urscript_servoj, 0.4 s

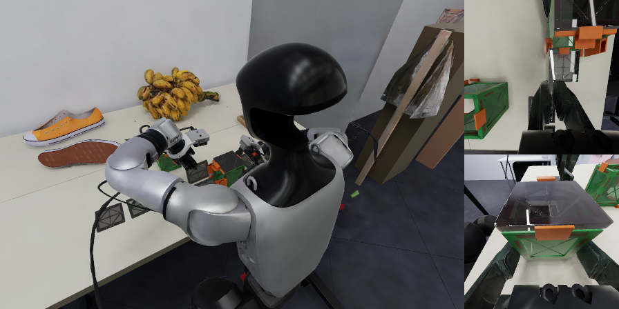R joints -41 -60 53 12 47 -12 57, 260 -77 37, 6 91 -41, 100 -7 -1, 73. L joints -93 49 -81 7 -40 41 -60, 306 45 80, -3 -38 -93, -100 6 0, 6. Camera -175 232 572, 62 -43 -66, -57 -83 0
servoj([-0.7110, -1.0504, 0.9218, 0.2061, 0.8189, -0.2140, 0.9966]) # right
rq_move(27) # right
servoj([-1.6295, 0.8634, -1.4099, 0.1148, -0.6983, 0.7187, -1.0425]) # left
rq_move(236) # left

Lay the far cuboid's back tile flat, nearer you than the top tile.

servoj([-0.7146, -1.0564, 0.9254, 0.2028, 0.8189, -0.1938, 0.9901]) # right
rq_move(68) # right
servoj([-1.6780, 0.9514, -1.4219, 0.1102, -0.6767, 0.7092, -1.1397]) # left
rq_move(255) # left
